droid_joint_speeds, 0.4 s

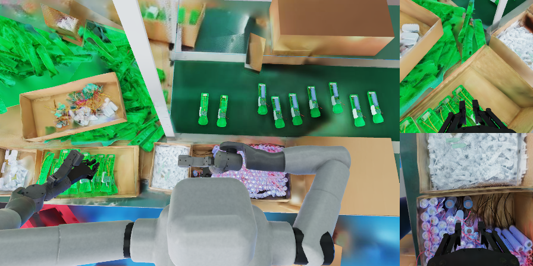R joints 64 31 -94 -119 66 67 -6, 236 30 117, 1 33 -94, 100 -3 1, 27. L joints -8 123 76 -110 -77 -33 -27, 246 447 176, 59 -41 -70, -58 -82 0, 12. Camera 62 32 1210, 29 1 -96, 3 -100 0

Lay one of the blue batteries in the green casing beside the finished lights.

[0.25, -0.33, -0.20, 0.21, 0.65, 0.04, -0.47, 0.65, 0.00, 0.00, 0.00, 0.00, 0.00, 0.00, 0.00, 0.84]
